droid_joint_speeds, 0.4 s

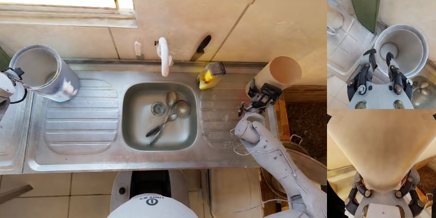R joints 2 -12 -18 -102 13 50 -29, 559 -521 146, 89 -46 -3, -45 -89 10, 118. L joints 113 38 -116 -87 -49 49 -34, 543 489 239, 51 36 -78, 62 -79 5, 26. Camera 284 9 866, 21 -8 -97, -2 -100 8

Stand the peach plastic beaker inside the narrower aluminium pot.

[0.46, 0.26, -0.27, -0.67, -1.58, -0.02, 1.26, 0.36, -0.50, -0.01, 0.16, -0.46, 0.32, -0.34, -0.19, 0.72]
